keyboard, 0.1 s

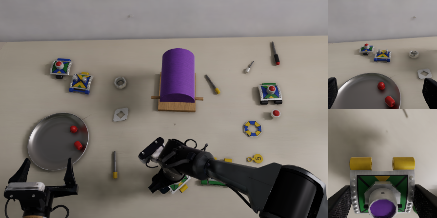R 8 815 165, 1 100 0, 77 -1 64, 72. L -312 684 171, -5 21 98, 99 10 3, 100. Camera 872, -2 90 43, 100 3 0

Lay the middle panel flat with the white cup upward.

R> f1 x41
